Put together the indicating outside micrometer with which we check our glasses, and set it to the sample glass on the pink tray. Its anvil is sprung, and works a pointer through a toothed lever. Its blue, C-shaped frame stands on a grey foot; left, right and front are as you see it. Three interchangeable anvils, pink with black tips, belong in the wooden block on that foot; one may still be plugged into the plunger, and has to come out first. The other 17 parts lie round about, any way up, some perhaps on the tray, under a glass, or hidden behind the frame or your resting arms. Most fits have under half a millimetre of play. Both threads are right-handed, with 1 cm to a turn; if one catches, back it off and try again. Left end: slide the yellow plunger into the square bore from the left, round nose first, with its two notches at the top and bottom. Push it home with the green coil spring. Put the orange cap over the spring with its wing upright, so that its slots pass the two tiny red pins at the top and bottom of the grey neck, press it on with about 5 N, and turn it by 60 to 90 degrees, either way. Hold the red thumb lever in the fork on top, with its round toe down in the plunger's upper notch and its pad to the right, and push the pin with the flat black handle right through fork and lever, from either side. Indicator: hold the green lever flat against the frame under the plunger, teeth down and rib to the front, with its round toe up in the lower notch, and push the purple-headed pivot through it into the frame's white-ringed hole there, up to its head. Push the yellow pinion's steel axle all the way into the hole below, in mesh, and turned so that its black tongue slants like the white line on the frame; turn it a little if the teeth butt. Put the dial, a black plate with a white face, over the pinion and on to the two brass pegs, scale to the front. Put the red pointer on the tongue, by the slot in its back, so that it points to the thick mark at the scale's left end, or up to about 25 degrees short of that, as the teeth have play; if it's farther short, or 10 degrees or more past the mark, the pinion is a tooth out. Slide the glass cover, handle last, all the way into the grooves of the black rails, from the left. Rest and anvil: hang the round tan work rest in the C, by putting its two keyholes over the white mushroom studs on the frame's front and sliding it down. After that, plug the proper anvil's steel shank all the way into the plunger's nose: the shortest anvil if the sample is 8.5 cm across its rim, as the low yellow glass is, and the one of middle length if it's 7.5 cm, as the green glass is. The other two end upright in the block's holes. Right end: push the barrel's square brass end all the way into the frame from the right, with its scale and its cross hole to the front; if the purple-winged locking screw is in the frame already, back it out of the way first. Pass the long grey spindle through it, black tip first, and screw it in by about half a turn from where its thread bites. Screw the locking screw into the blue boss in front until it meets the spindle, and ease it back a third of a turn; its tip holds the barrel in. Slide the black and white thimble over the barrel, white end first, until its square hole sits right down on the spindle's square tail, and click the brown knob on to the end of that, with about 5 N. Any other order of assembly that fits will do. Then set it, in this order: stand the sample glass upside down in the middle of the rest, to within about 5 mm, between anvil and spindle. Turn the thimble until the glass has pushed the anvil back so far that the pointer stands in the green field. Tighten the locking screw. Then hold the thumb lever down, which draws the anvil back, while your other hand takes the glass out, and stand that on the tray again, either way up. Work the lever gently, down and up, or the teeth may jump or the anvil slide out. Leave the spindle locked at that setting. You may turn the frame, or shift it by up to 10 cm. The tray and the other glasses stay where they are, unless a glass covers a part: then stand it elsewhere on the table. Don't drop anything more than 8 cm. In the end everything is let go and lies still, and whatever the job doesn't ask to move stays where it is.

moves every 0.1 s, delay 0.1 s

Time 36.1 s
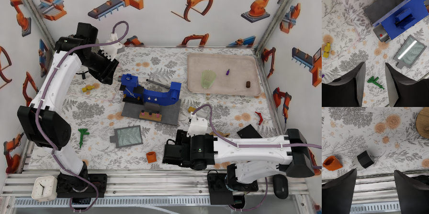C560 R535705321504579561599506487063 L455682385540586531569493428032

R540504488486497489500 L452524532504513511500
R537504494486497489500 L450527529504513510500
R534504499485496491500 L448529528505513509500
R534503502483496492500 L442535531505513508500
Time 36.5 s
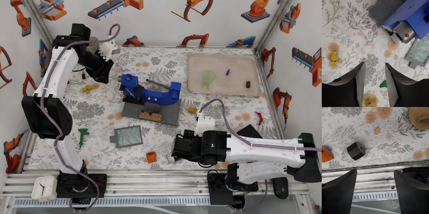C560 R541705319503586551599504487063 L450689392547585525560491420032

R527503498486495493500 L446531527504510510500
R523501504486495496500 L445531527506510509500
R522499512486497499500 L445531527508511507500
R523496521486501502500 L440535528509512505500
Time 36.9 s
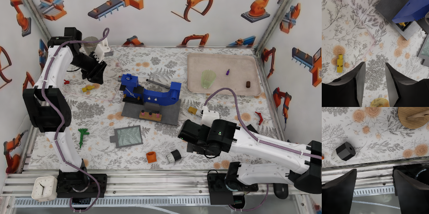C560 R547706322506592539599500485063 L443697396553582521552488416032

R515494514490497503500 L443532524508509507500
R512489516495493505500 L443533521508509507500
R513485522499492507500 L445533519510509506500
R519482531502494509500 L441538520510510505500
